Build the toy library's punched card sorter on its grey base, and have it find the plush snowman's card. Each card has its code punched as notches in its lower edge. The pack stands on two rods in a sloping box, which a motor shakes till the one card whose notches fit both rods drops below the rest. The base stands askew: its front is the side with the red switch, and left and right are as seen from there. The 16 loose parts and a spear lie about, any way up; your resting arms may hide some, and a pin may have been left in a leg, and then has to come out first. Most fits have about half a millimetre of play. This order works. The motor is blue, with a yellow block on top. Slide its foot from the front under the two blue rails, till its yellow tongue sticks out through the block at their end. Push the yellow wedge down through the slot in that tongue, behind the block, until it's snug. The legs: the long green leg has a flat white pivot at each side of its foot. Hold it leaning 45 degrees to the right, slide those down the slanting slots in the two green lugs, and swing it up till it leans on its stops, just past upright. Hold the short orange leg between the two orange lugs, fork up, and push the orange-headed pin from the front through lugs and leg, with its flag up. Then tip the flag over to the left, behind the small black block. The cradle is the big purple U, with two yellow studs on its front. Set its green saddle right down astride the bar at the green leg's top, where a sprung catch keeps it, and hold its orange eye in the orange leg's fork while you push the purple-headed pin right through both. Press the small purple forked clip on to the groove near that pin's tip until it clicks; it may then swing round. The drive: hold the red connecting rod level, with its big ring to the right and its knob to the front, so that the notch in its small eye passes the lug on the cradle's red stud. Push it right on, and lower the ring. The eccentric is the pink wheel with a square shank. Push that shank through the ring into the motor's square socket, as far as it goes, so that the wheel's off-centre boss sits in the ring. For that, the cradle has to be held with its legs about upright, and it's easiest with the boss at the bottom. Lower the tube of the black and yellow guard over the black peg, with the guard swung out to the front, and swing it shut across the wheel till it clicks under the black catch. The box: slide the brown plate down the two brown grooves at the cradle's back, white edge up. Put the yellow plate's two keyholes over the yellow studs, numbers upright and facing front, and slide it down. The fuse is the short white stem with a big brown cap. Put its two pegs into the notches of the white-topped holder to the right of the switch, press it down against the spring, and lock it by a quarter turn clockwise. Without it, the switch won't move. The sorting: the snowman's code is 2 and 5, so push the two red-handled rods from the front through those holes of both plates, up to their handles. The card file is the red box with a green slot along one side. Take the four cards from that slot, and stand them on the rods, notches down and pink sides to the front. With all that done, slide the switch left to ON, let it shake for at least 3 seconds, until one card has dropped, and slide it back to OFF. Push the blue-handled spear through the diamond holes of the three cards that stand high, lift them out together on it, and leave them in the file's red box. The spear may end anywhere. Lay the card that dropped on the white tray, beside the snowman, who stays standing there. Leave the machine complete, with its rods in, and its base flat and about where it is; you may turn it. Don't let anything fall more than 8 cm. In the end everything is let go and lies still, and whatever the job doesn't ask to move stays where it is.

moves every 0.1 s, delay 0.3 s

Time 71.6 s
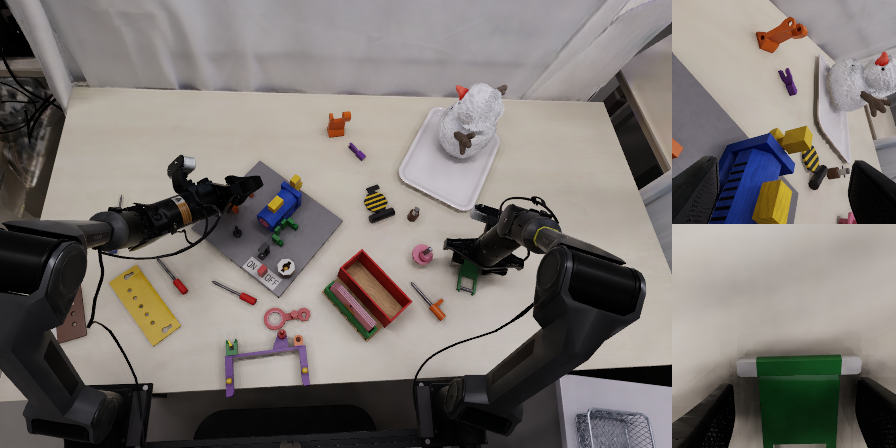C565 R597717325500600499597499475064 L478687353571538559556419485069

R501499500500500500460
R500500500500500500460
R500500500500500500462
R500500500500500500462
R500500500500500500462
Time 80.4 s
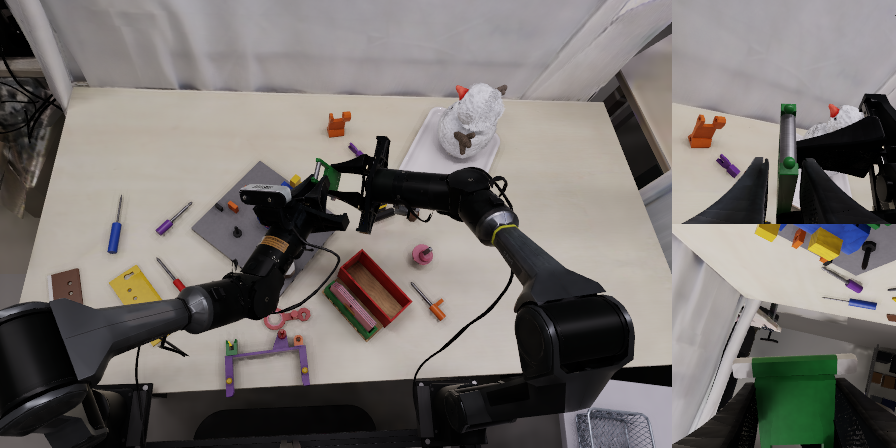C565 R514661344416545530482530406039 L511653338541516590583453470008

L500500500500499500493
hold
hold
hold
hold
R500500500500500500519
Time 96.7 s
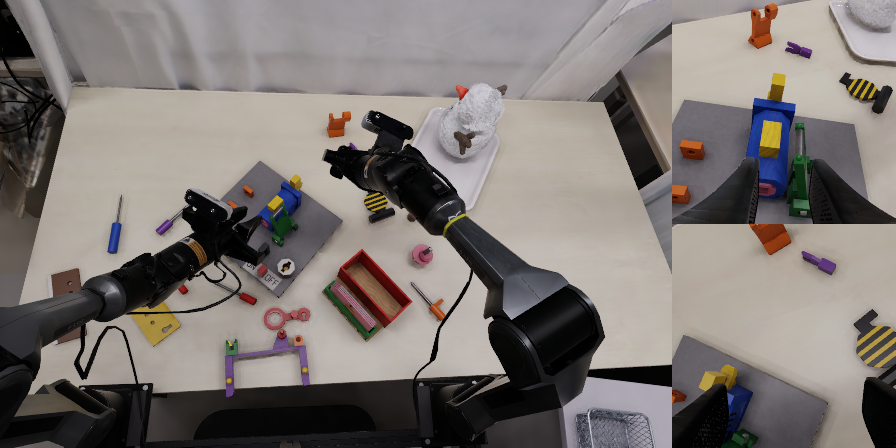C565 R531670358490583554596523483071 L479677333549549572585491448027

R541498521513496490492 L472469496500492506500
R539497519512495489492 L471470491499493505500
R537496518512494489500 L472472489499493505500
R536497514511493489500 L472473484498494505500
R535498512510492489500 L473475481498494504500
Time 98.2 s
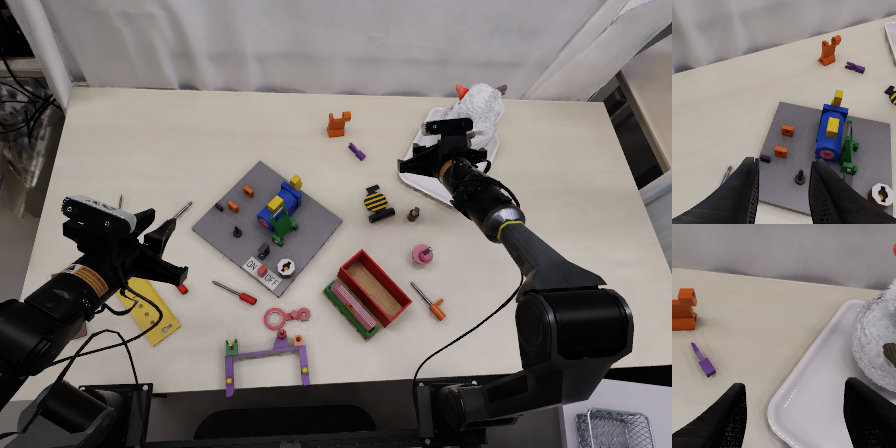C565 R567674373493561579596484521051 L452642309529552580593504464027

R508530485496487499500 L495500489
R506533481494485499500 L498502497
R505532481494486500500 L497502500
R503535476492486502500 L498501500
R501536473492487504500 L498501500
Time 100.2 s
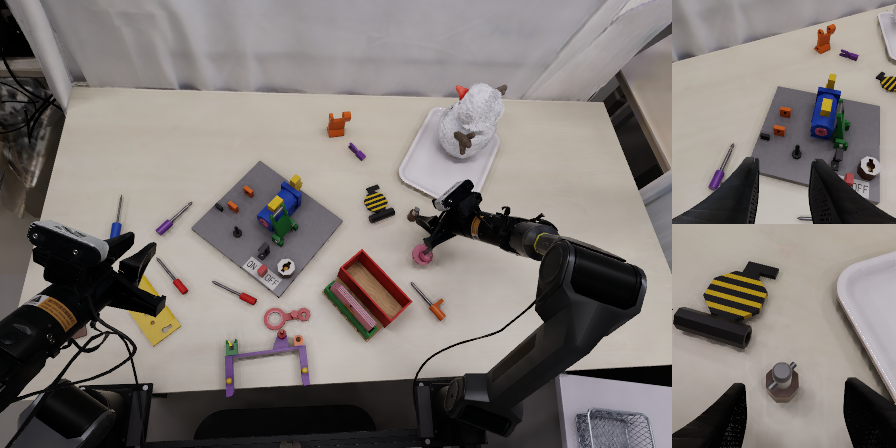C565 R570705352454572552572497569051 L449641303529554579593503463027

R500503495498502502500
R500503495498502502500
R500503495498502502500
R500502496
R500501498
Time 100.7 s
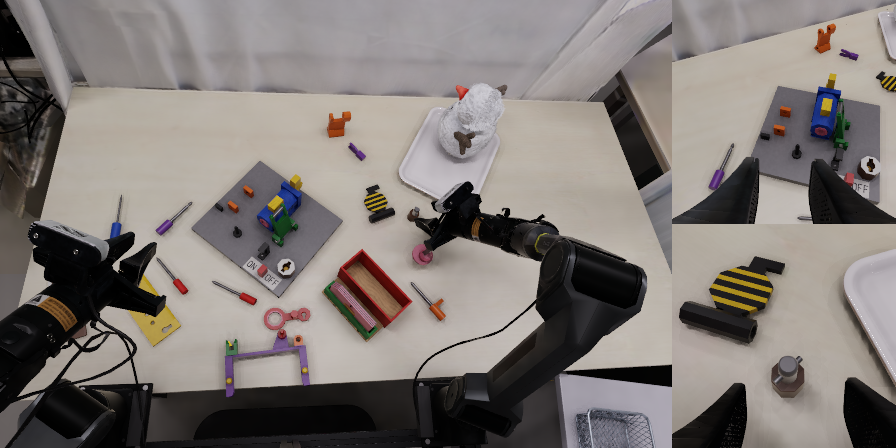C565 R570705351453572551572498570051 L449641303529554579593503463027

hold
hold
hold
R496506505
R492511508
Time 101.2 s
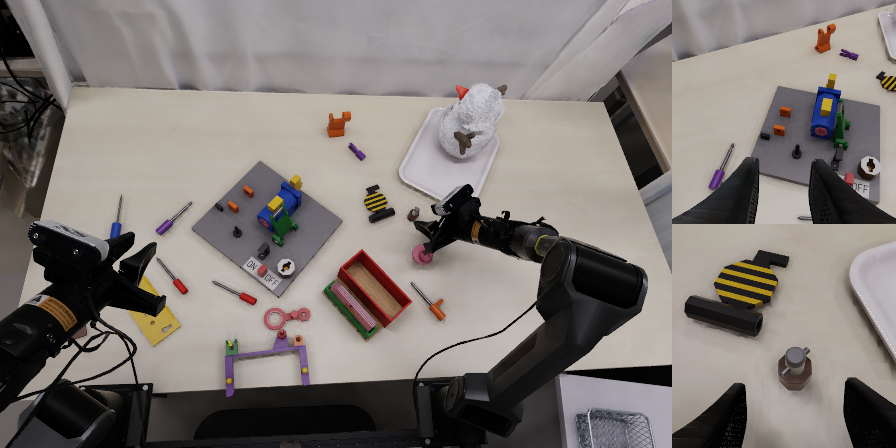C565 R570706350452572550572499569051 L449641303529554579593503463027

R491513510501501500500
R491511512
R493509512502500498500
R495508511502500497500
R497505510502500497500
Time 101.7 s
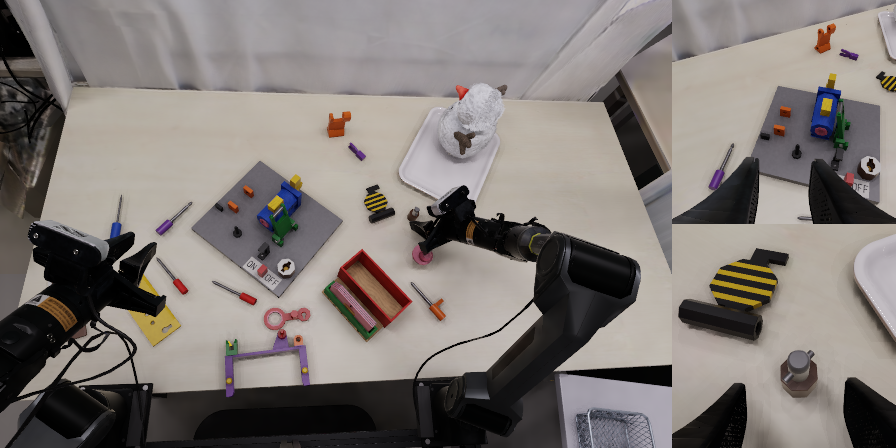C565 R568710351452571551574503567051 L449641303529554579593503463027

R498504510502499497500
R497504510502499497500
R496504510502499497500
R497504509502499497500
R498501508502499497500
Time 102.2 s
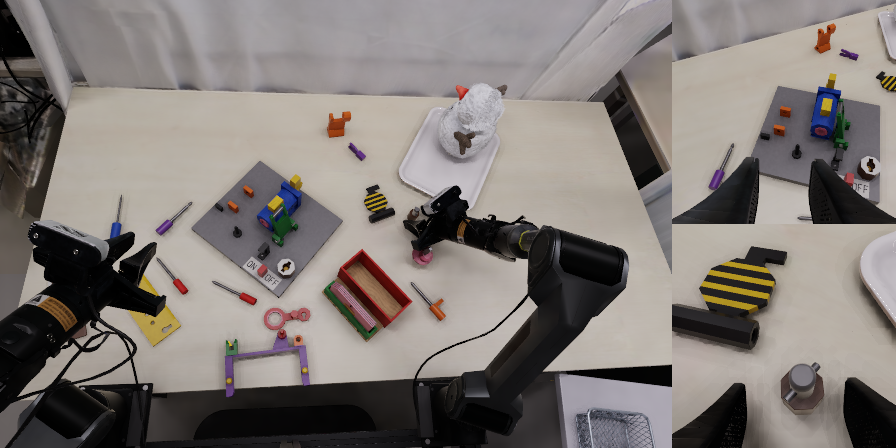C565 R566713353452571551575503566051 L449641303529554579593503463027

R500500507502498498500
R500499506502498498500
R500498505502498498500
R500498504502498498500
R500498505502498498500
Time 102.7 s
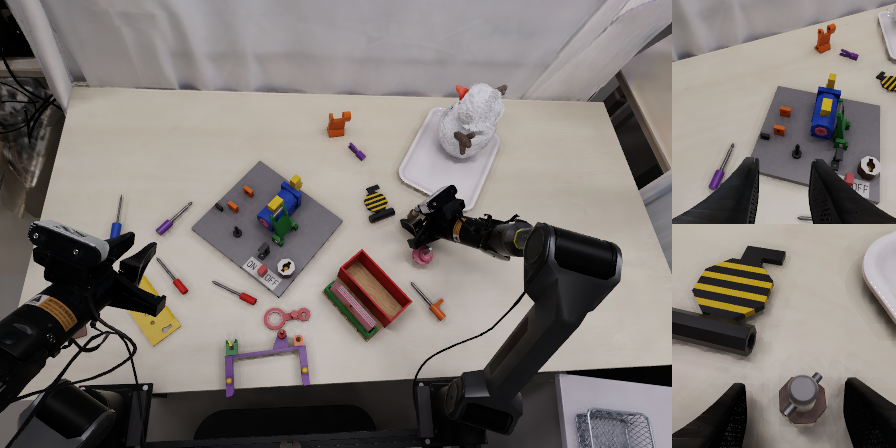C565 R565714354453572552576502565051 L449641303529554579593503463027

R500498504
R499499502
hold
hold
hold
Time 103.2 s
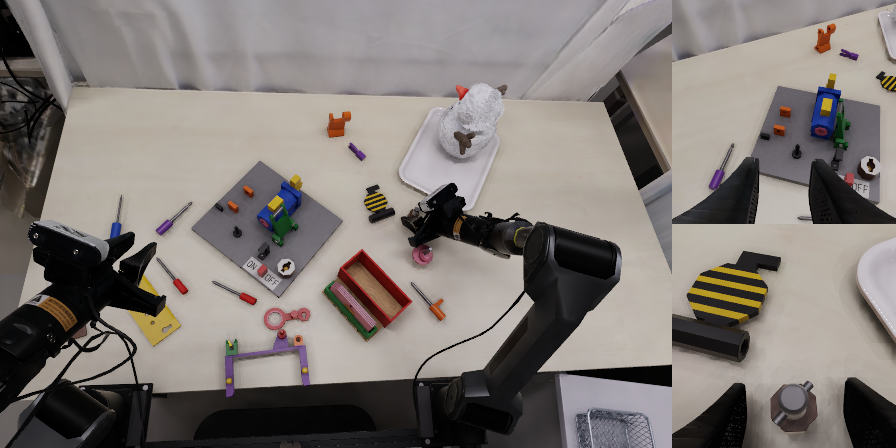C565 R566714356453571553575501566051 L449641303529554579593503463027

hold
hold
R500500500500500500460
R500500500500500500460
R500500500500500500464
R500500500500500500480
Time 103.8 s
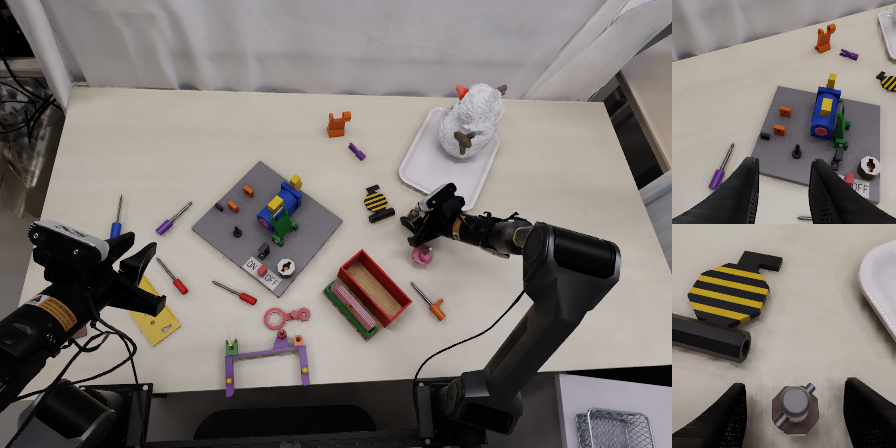C565 R565714356453571552575500566036 L449641303529554579593503463027

R500500500500500500480
R500500500500500500480
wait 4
R500487500 L503501500498500498500
R499474500 L506502499496499495500
R492463503502503503490 L508502499494499493500
R485459507504506505490 L509503498493498491500
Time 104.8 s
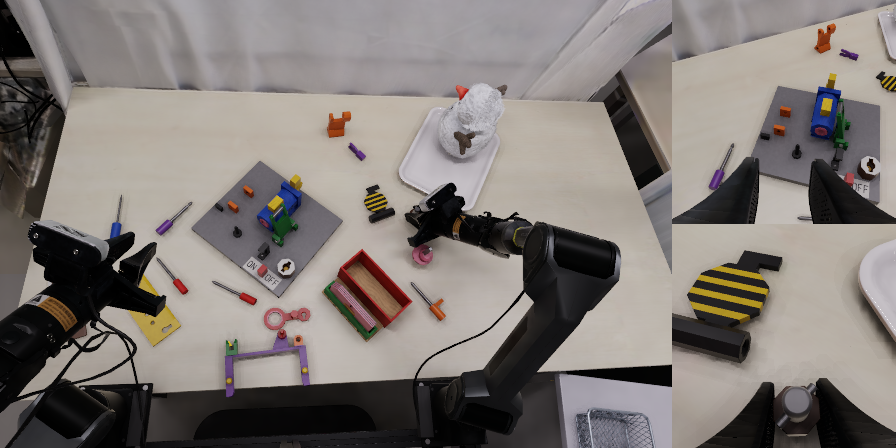C565 R565714355453571552574500567021 L449641303529554579593503463027

R480459508504508507490 L510503498493498491500
R485471504502507506490 L506502499495498494500
R484473502502508507490 L507502499493498492500
R481471501503509509490 L511503498491498490500
R476466502504511510490 L513503498490497489500
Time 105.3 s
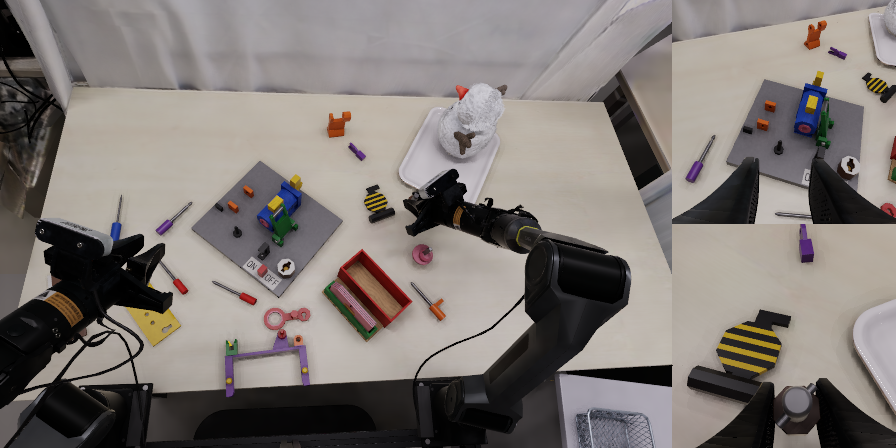C565 R559698358452566558577500564021 L452642303533557575594491466027

R481472502503509509490 L510503498492497491500
R482472499503509510490 L510502498492497490500
R481469496503510512490 L512502497491497490500
R478465495503510513490 L513502497489497489500
R483471496502508511490 L510502498491497491500
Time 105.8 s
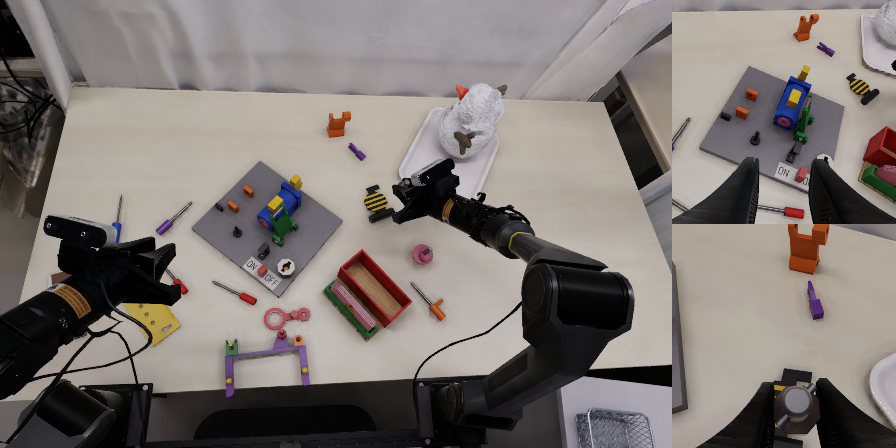C565 R551687359452559565582503557021 L456643302537561570593477471027

R483471494502508512490 L511502497491497490500
R482470491502509514490 L511502497490496489500
R479466488502509516490 L513502497488495488500
R486474491501507512490 L510501498491497491500
R487474489500507514490 L511501498491496491500
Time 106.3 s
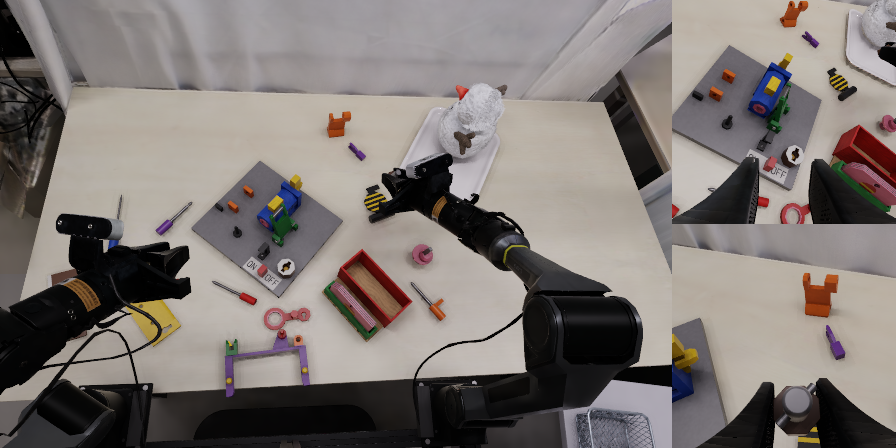C565 R542674357451549572586513550021 L461643301543564564590462477027

R485472486500508516490 L512501497490496490500
R484470483500508517490 L513501497488495489500
R484468481499507519490 L516500496486495488505
R485468478499507520490 L517500496485495487505
R488474480498506518490 L515500496487496488500
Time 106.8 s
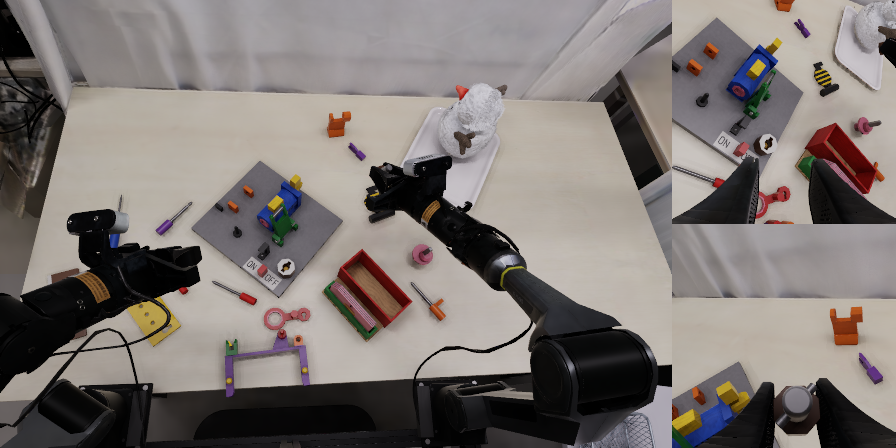C565 R534660352449536578586530542021 L466644301548566557584447491028

R489474477497506519490 L516500495486496488500
R489474474496505522490 L518500495485495487500
R492480479497504518490 L514499497487495489500
R493480477496504519490 L515498497486494489500
R494479473494504522490 L518498496484494487500
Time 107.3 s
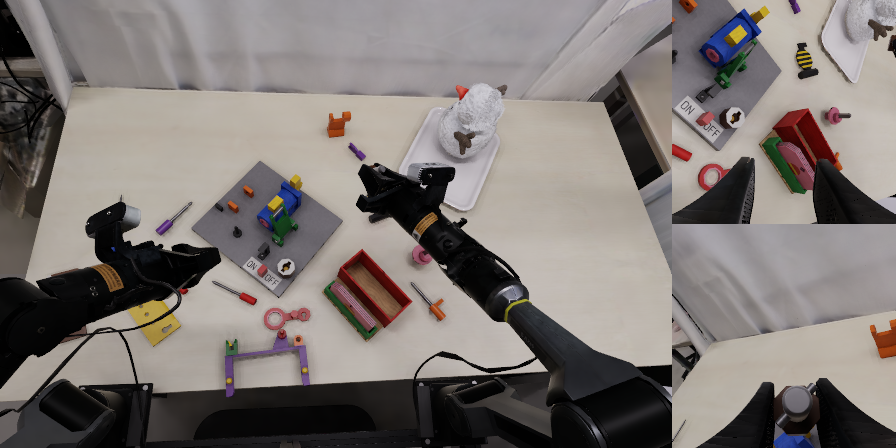C565 R528649344446526580579549537021 L472644299555568548576435505031

R494478467492503525490 L520497495481493486505
R495479466492502526490 L522497494479494485505
R497483466490501526490 L523496493479494485500
R498486467490501526490 L523495494479494485500
R500489468488500525490 L522495495478493486500
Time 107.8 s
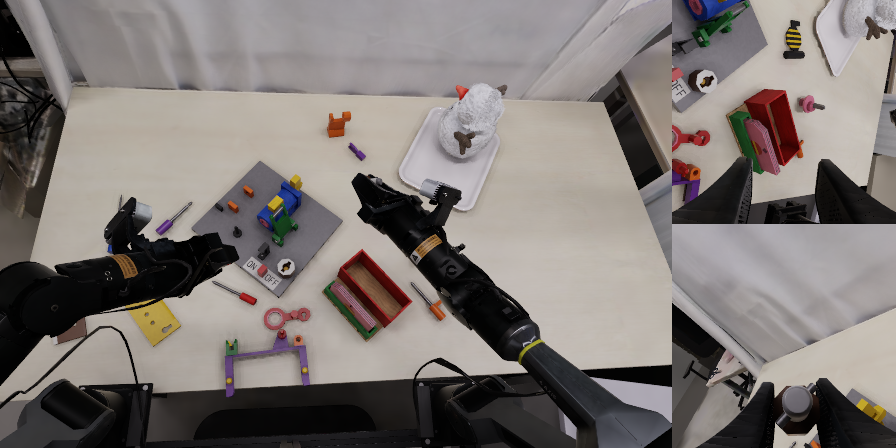C565 R524639331442514580560575530021 L480644298564568537560426530036

R501491469488500524490 L522493494478493486500
R502494470487499524490 L522493494478493487500
R503496470486498523490 L522493494478494487500
R504499471485497523490 L522492495477494487506
R504501471485496522490 L522491495477494487506
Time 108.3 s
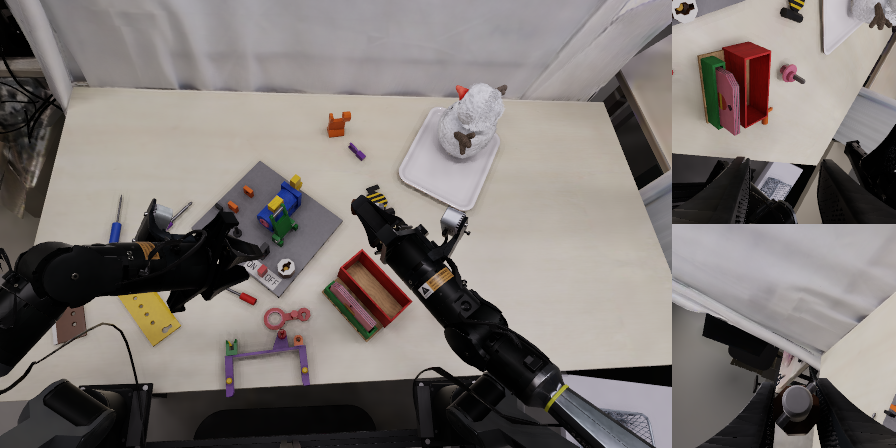C565 R523633319438507578533593518021 L488643298572565526544429555036

R504503474485496520490 L521490495477494487500
R504503476486496519490 L521490495477494488500
R504504481488496515490 L521490496477495488500
R503504485490497512490 L521489496476495488500
R503504491493498507490 L520488497476495488500
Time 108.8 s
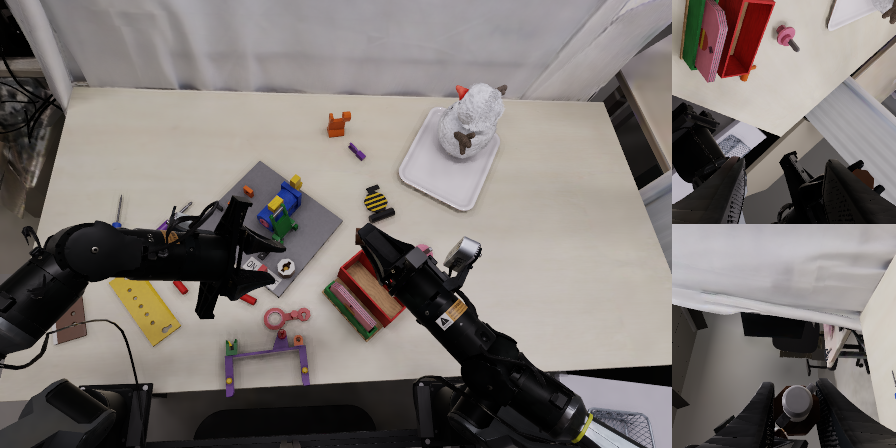C565 R524632307431503573504600500021 L496640297580558515527444578041

R502504496496499504490 L520487497476495488500
R502504499 L520487497476495489500
R502504500 L519487497476496489500
R502503500 L518487498477496490500
R502503500 L516487498479497490500
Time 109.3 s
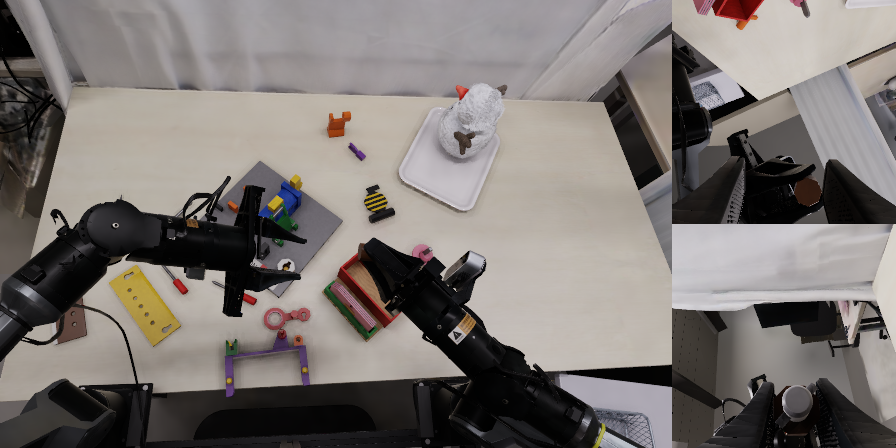C565 R524632303429501570493599492021 L504636298587548506511468594041

R503503501 L513489498483498492500
R502501501 L510490498486499493500
L509491498487499494500
L508491498487499494500
L506492498490499495500
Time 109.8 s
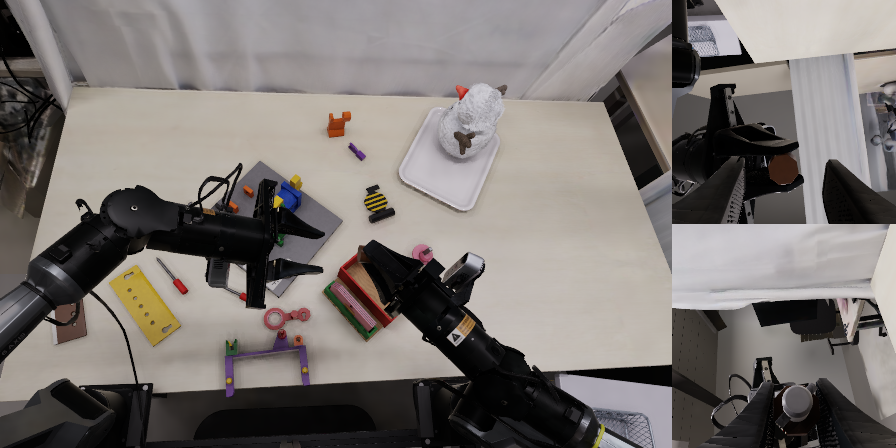C565 R525633303429501570493599491021 L510633299592539499503494600041

L506492498491500495500
L507492498491500495500
L505493497493500496500
L503494497495500497500
L502495497497501498500
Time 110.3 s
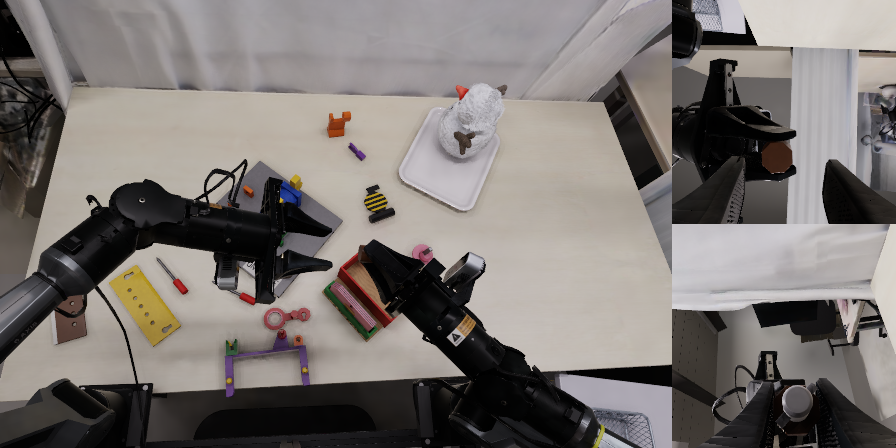C565 R525633303429501570493599491021 L512632300594535497501505600041

L501495497
L501496496
L501496496
L500497497
L500498498
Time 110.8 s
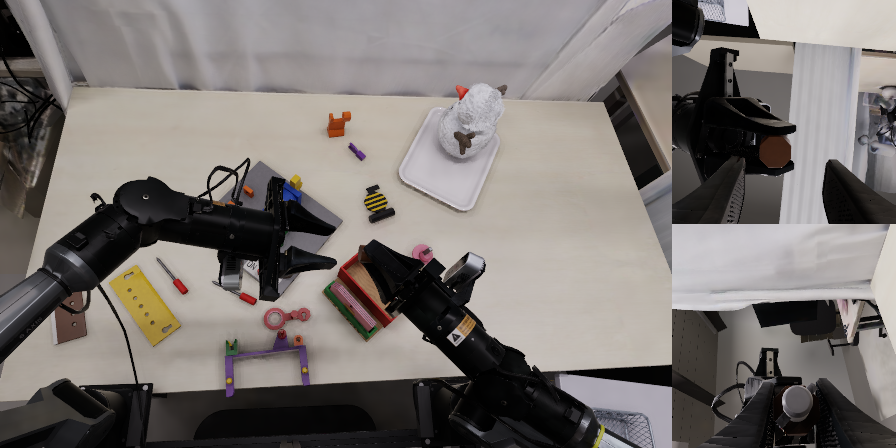C565 R525633303429501570493599491021 L513631300594533496501509600041

hold
hold
hold
hold
L509502500
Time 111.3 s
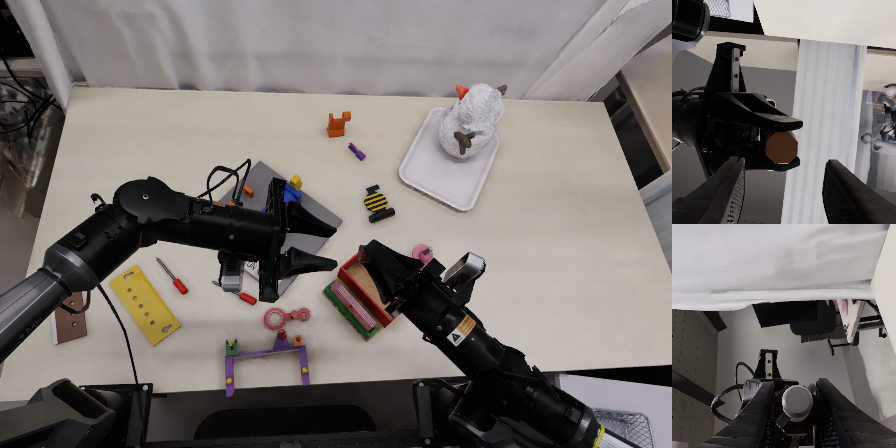C565 R525633303429501570493599491021 L513630299595532495502510600041

L516504500
L518505501
L517505503500498501500
L515504504
L513504504
L510503504
L509503503
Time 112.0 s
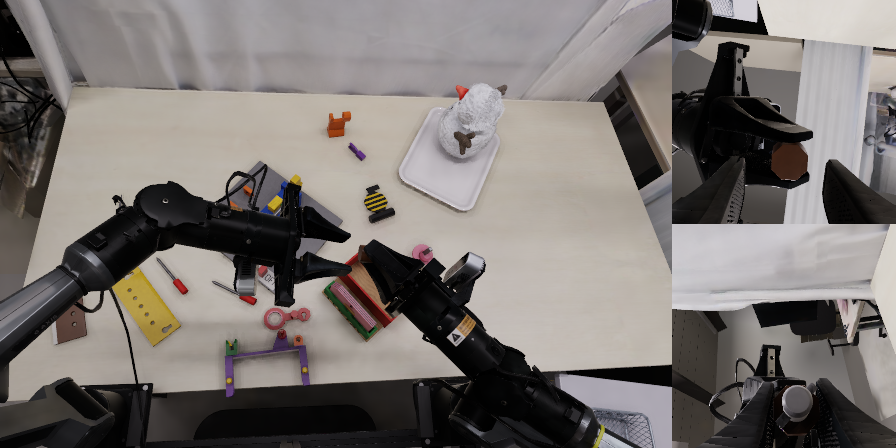C565 R525633303429501570493599491021 L519632298594532494503511599041

L509503503
L510503503
L509503504
L506502504
L503501504
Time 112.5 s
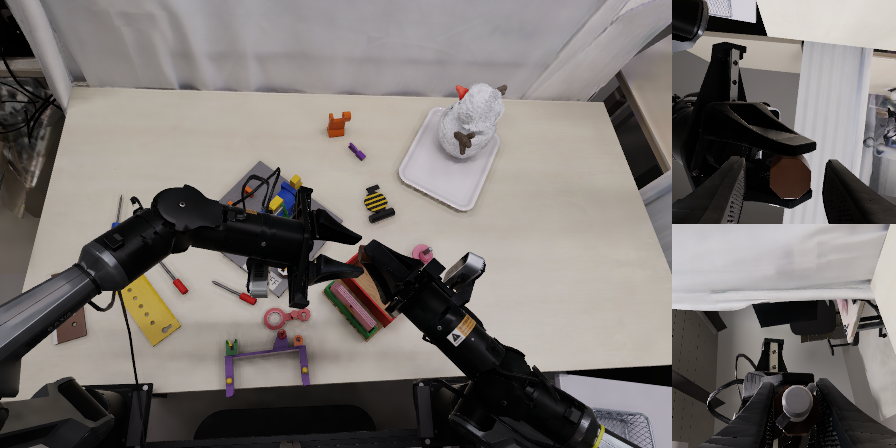C565 R525633303429501570493599491021 L523633298594533494502511599041

L502500503
L502500503
L501501503
hold
hold
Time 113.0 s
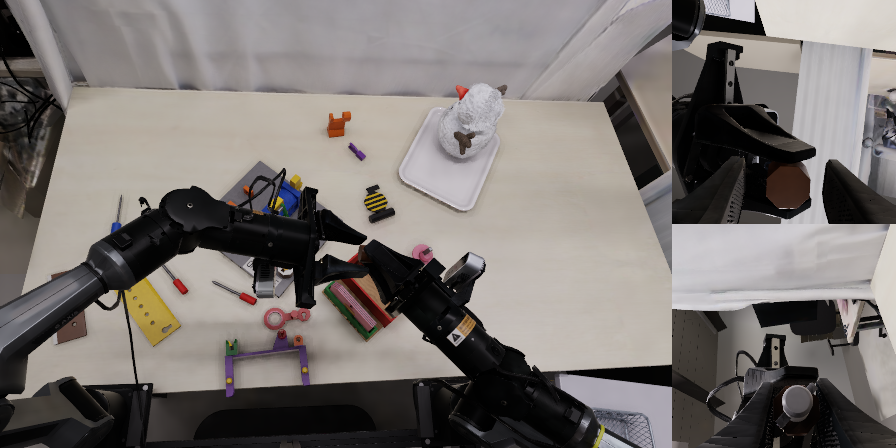C565 R525633303429501570493599491021 L524633298594533495501511599041

hold
hold
hold
L500500500500501500460
L500500500500501500460
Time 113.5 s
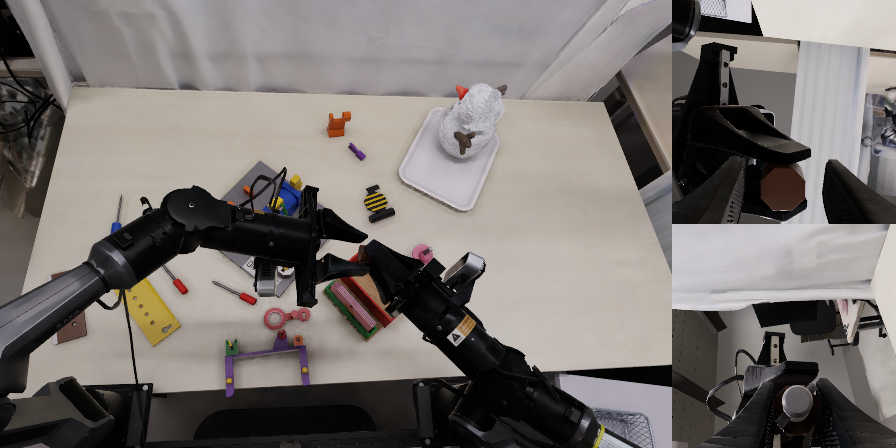C565 R525633303429501570493599491021 L524634299594533496501510599041

L500500500500500500474
L500500499500500500480
L500500500500500500480
L499500500500500500480
hold
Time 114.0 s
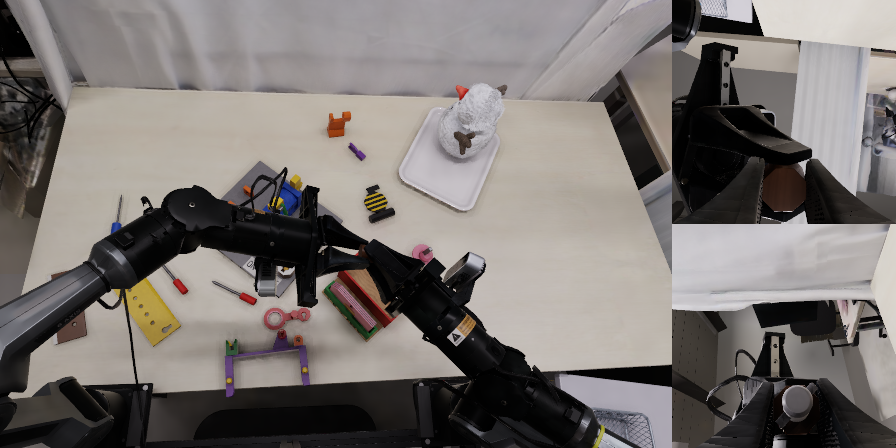C565 R525633303429501570493599492022 L525634299594533495501510599021

hold
hold
hold
R500500499500500500516
R500500500500500500516
R500500500500501500513
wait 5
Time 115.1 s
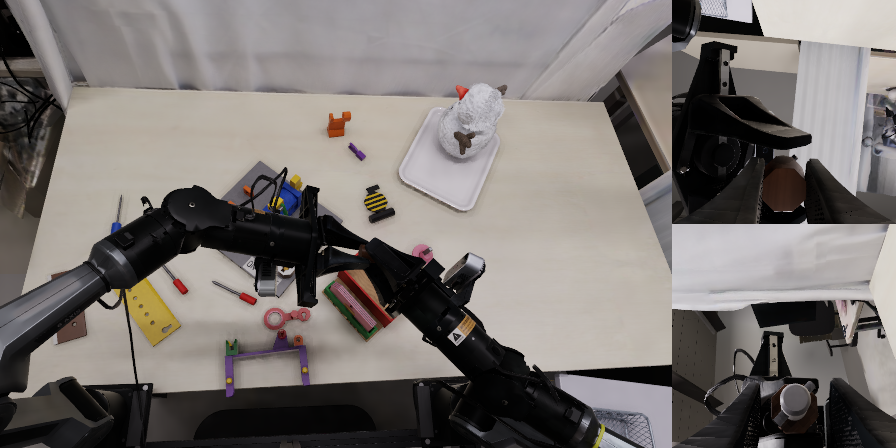C565 R525633303429502570494599491036 L525634299594533495501510599021

hold
hold
hold
R503501498
R505501495
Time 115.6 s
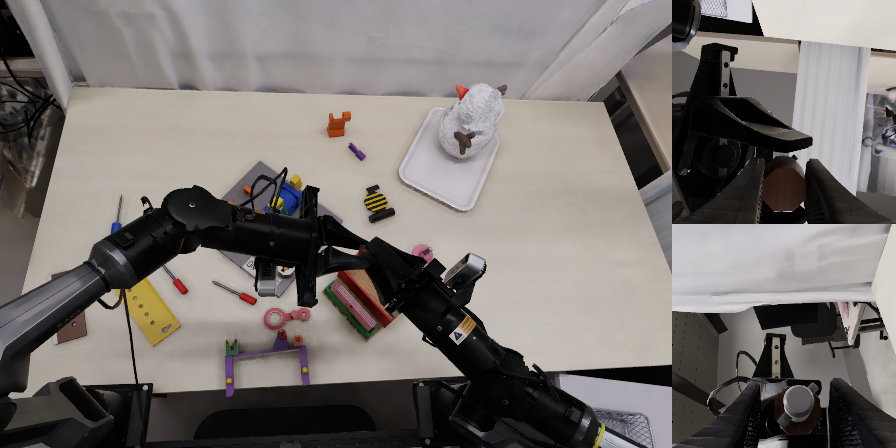C565 R525632303429501571493599492036 L525634299594533495501510599021

R508501492
R509504489
R509506488
R509506487
R509506487
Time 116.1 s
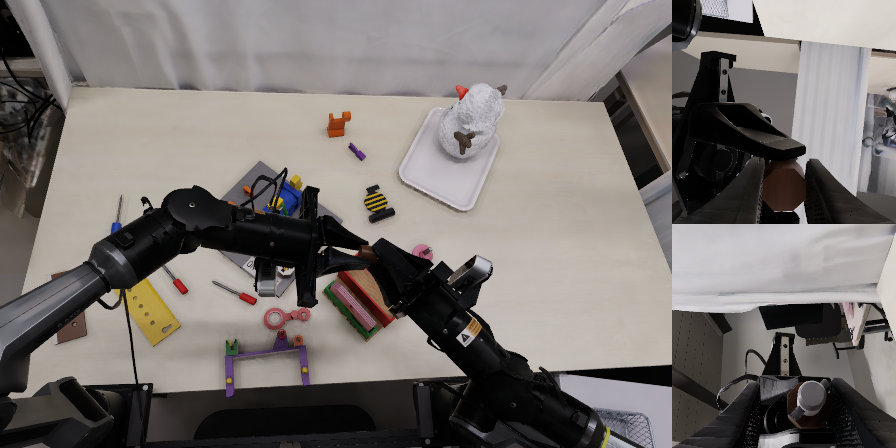C565 R527631301430499571492599493036 L525634298594533495502510599021

R509506486
R508506490
R508507493499502498500
R507505498494503502500 L500505499502501502490
R505503501491502507500 L500511498505503505490
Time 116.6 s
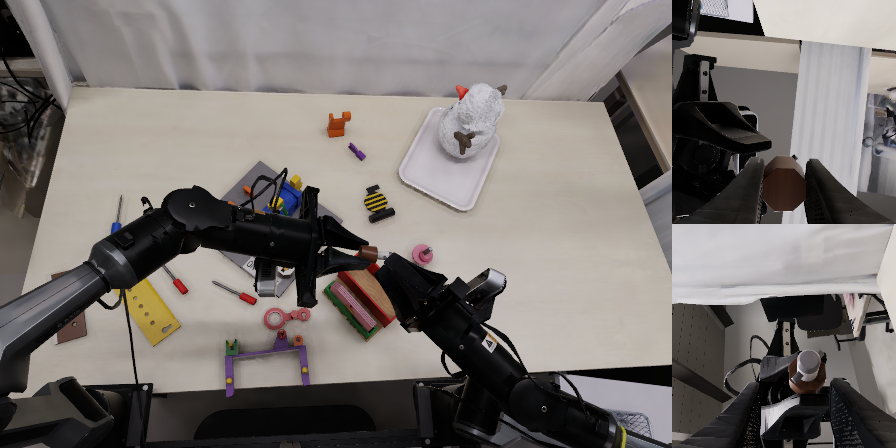C565 R531631295427499569491599492036 L525634298594533495502510599021

R501500502487501511500 L499521498508505509490
R498496501486499515500 L499529497510508512490
R495495499485497516508 L499535497512510514490
R493497498484495515508 L498538497514511516490
R492498498483495514510 L496539498515512516490
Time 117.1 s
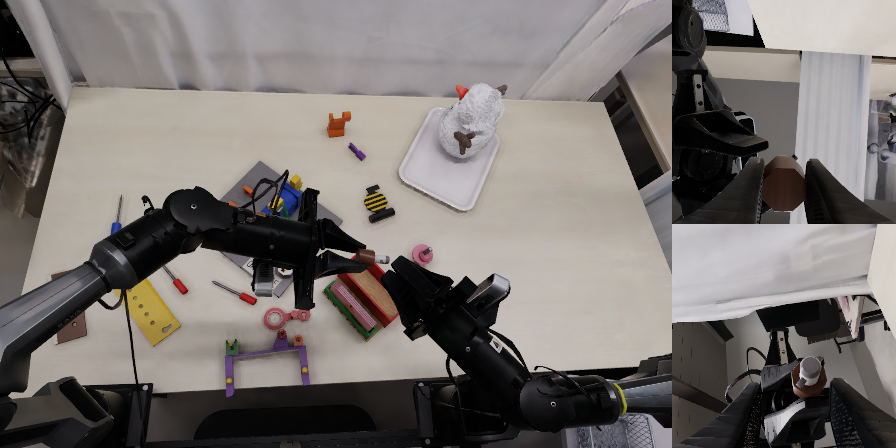C565 R533632297430502572480595478038 L524640298591542493506503600021

R492500497482494514507 L495539499515513516490
R491502497483496515510 L493538501515513516490
R492502497488497511507 L495525501510509511490
R494500497493497506500 L498513500506505506490
R496500498498498502500 L501504500502503502490
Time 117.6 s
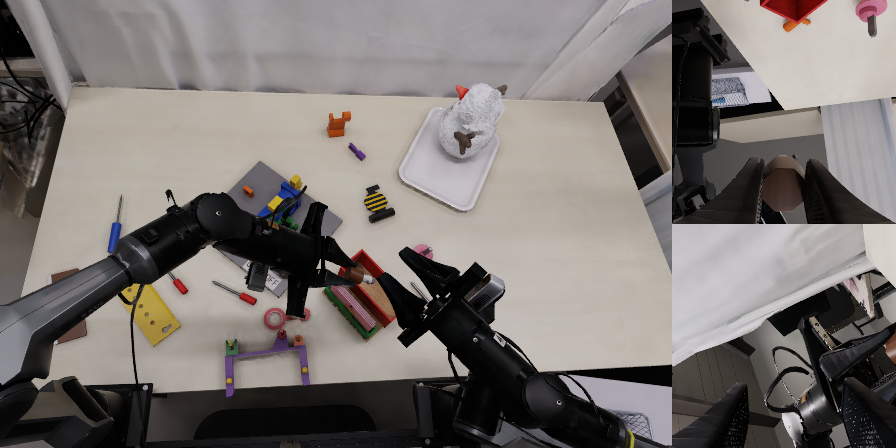C565 R533632297429504571464584460053 L521654297579561489522489597021

R496499498 L502501500
R495499497 L502501501
R496499498 L502501501
R497499498 L501501501
R498499499
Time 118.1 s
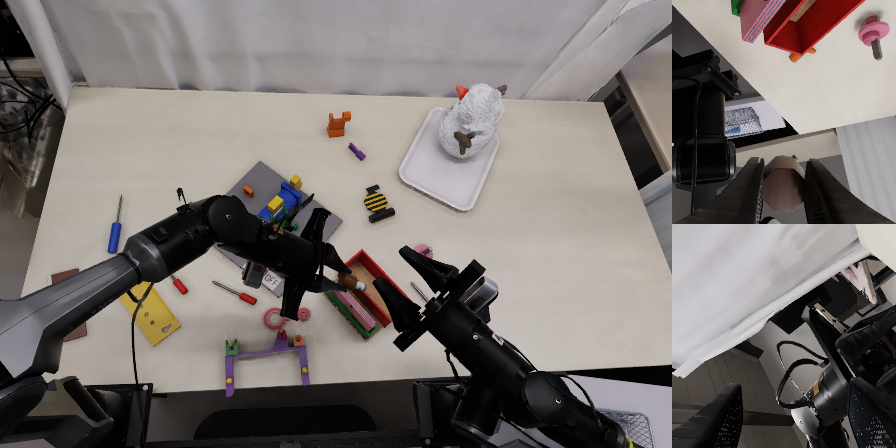C565 R532632297428504570460580455055 L521657296575565488527487595021

hold
hold
hold
hold
hold
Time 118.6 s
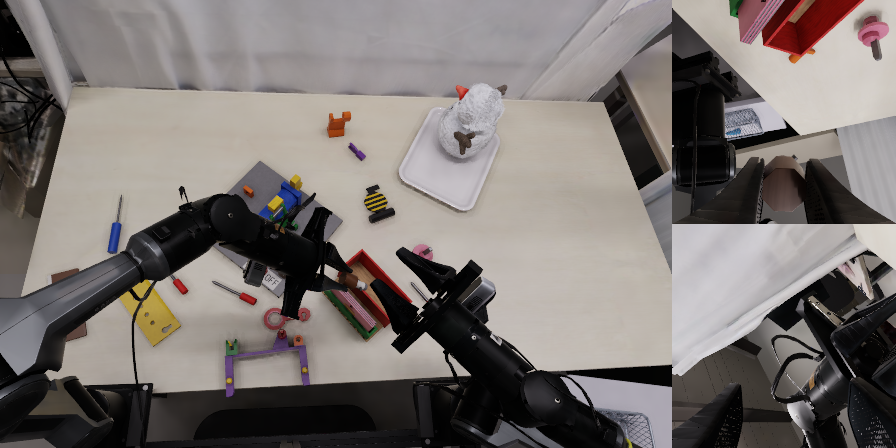C565 R531632296427504568461580454055 L521657297575565488527486595021

hold
R498507505494501502507 L496515502505504505490
R498507504494501502507 L496514501505504505490
R498505502495500503500 L496511501504502504490
R499502500497500502500 L498504501
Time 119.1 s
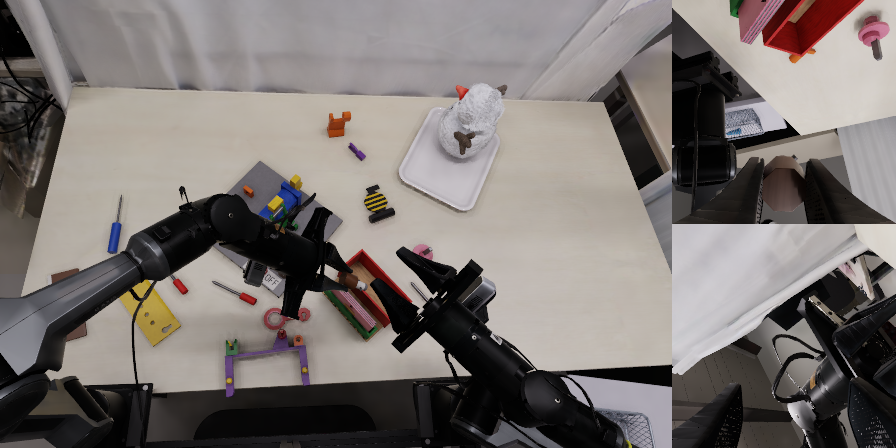C565 R531633297428505569460579453060 L520659297573567487530485594021

R500502500 L499502501
R500502500
hold
hold
hold
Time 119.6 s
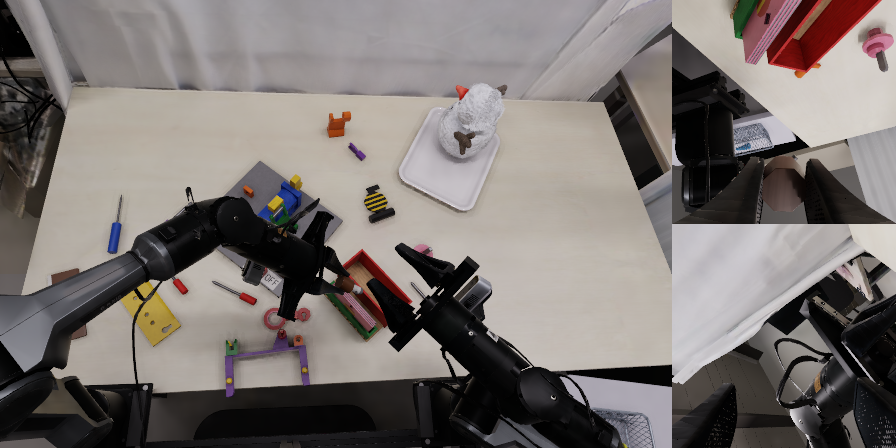C565 R531633297428505569459577451062 L520661296571569487532484593021

hold
hold
hold
hold
R499507507497500500500 L494513503503504503490
R500512510494499499500 L494513502503504504490
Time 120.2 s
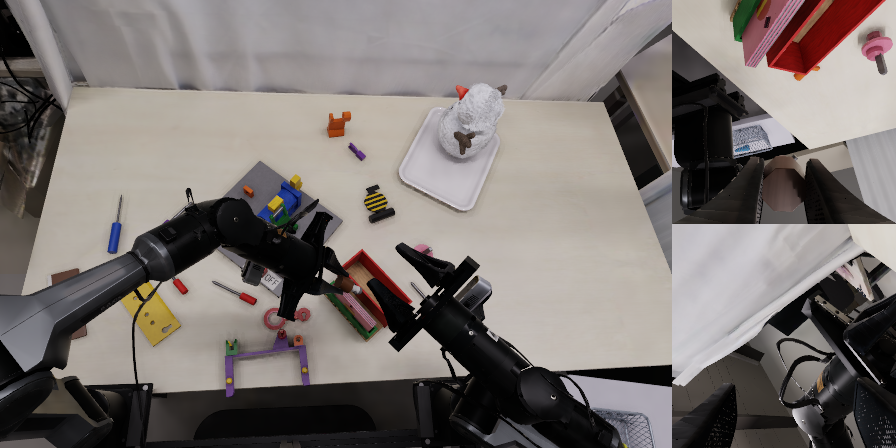C565 R531633298428506569459577451062 L520661297571569488532484593022

R499521516488496499500 L490524504506507507490
R496526514486493498500 L489529505506507508490
R494531515483491496507 L487532507509510511490
R495531517481491496507 L486532509511512514490
R497521513487493496500 L489523508509509511490
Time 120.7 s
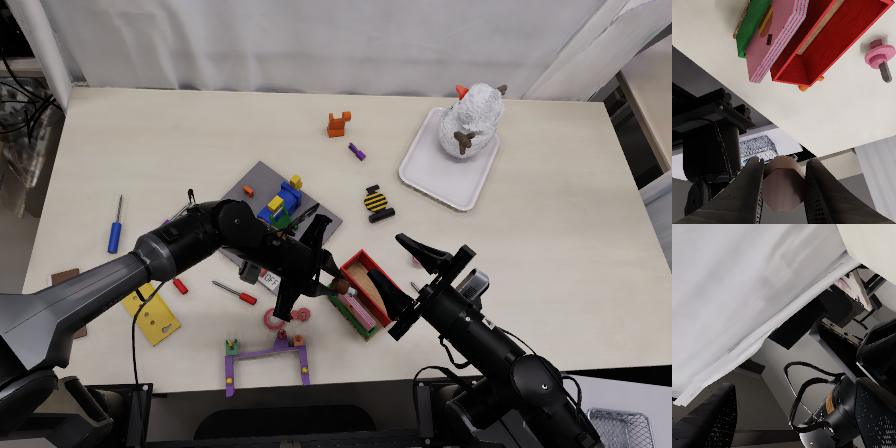C565 R531640304429515569459571443062 L517666297567574487539481590022

R498524512487493496500 L490519509510510511490
R499528515485493495500 L490519509511512511490
R499525513487494495500 L492516508509510509490
R500528511487493494500 L491517509509511511490
R500533511485492494500 L490517510510512512490
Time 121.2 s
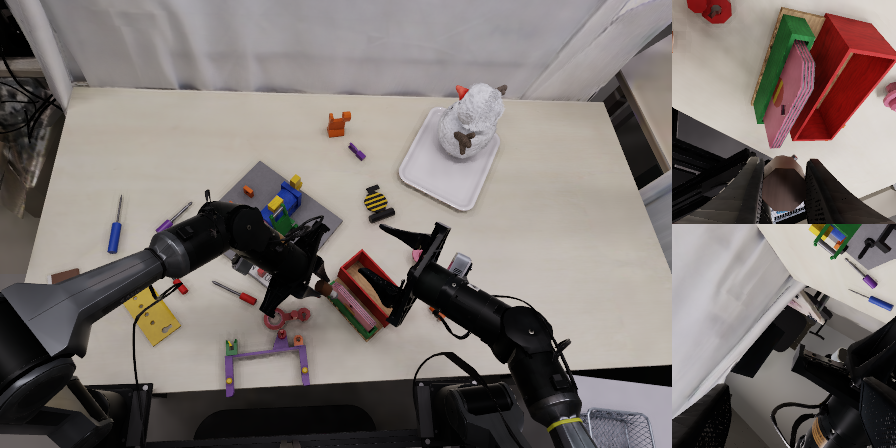C565 R530654312425536555470555422068 L511677300551586490556476580022

R500529509487493495500 L491514509508511510490
R501532507487492495500 L490515509508511511490
R502535506486491494500 L489515510509512512490
R502531505487491495500 L490514509508511511490
R502533502486490495500 L489514511509512512490
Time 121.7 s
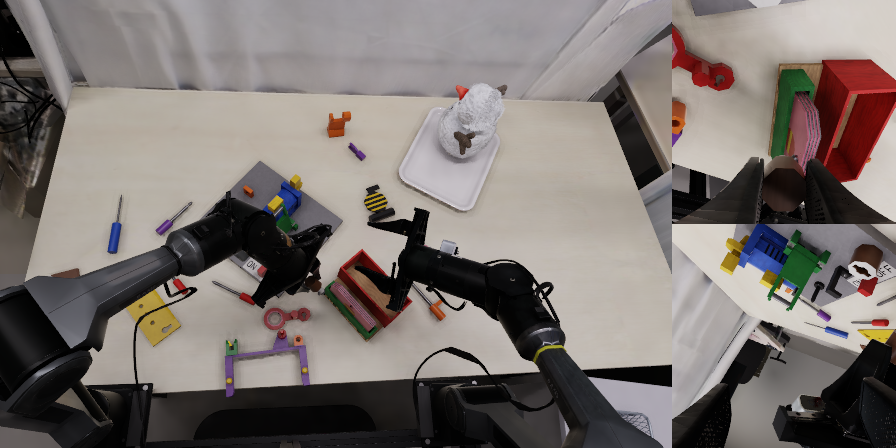C565 R529668316424553538481539410068 L508683304537593496569475568022

R503536500484490496500 L489514513510513512490
R503529499487492497500 L491511511508512511490
R503526497485491497500 L490511513509513512490
R503523496484490497500 L489511514509514513490
R503517496487492498500 L491510511507511511490
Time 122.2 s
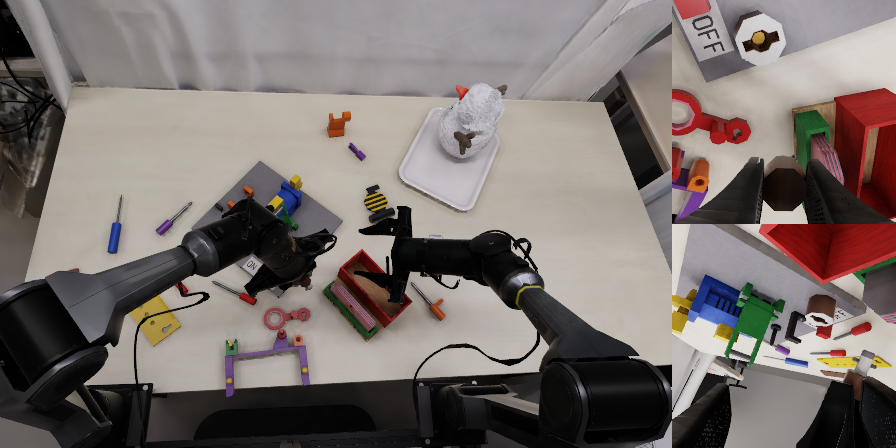C565 R530682317425564519494522403068 L504687308524597503581479554022

R502508496492495499500 L491509513508511511490
R502501497496497500500 L492508514508511511490
R501498498 L492507513508511511490
R501498497 L493506512508511511490
R501498498 L494505511507510510490
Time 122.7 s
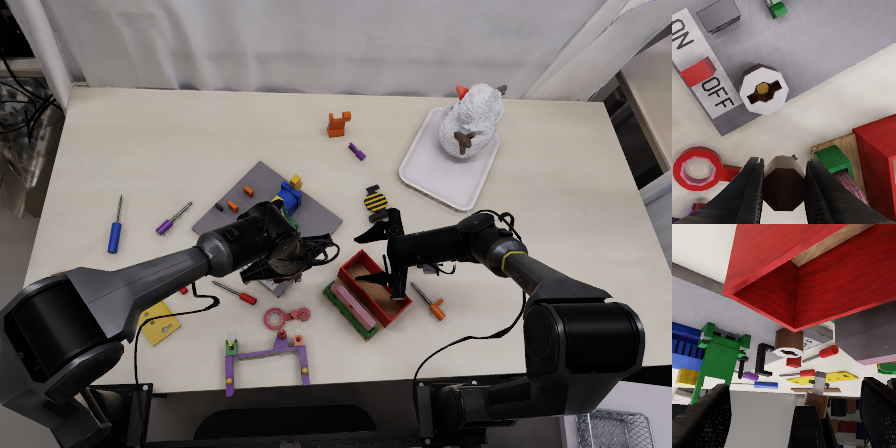C565 R530689317426568503503508400068 L500691312511599511591486538022

R501498498 L495504511506510509490
R501499498 L495504510506509509490
L495504510506508509490
L495504509506508509490
L496503508504506507490
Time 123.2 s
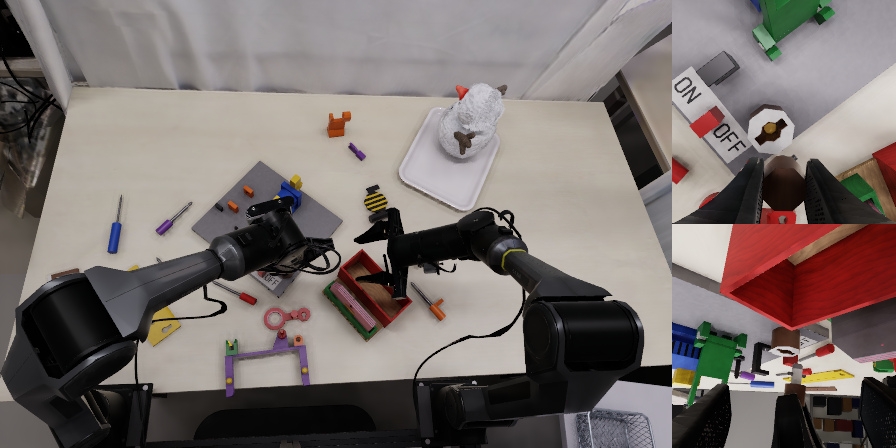C565 R531689316426567502504507400068 L498692316501598521597494523022

L498502505502504505490
L498501503501502503490
L499501502
L499501502
L499501501
